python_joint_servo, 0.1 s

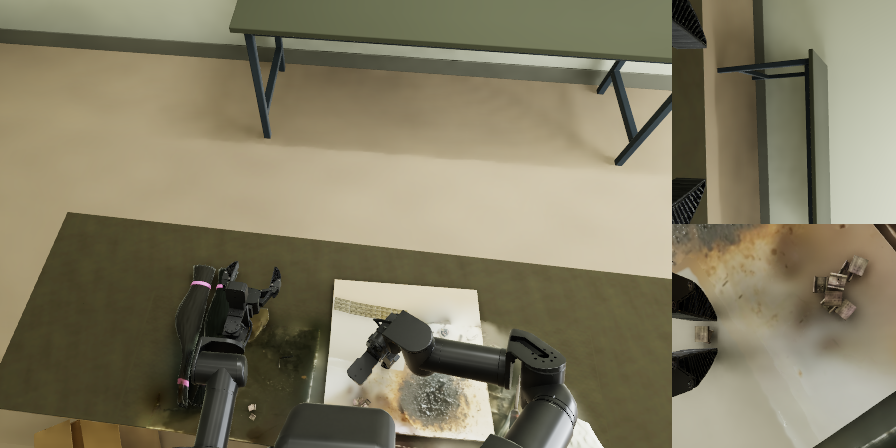R joints -59 -42 97 -107 27 23 68, 348 -128 46, 0 -1 -100, 67 75 0, 25. L joints -2 10 -4 -91 7 12 -4, 594 224 148, 96 -14 -26, -15 -99 -1, 105. Camera 27 4 1374, 50 0 -87, 0 -100 1
right.servo_j([-1.026, -0.733, 1.693, -1.868, 0.477, 0.410, 1.186])
right.gripper.move(0.025)
left.servo_j([-0.035, 0.172, -0.064, -1.582, 0.126, 0.207, -0.075])
left.gripper.move(0.105)

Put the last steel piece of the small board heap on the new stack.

right.servo_j([-1.047, -0.756, 1.686, -1.891, 0.474, 0.373, 1.199])
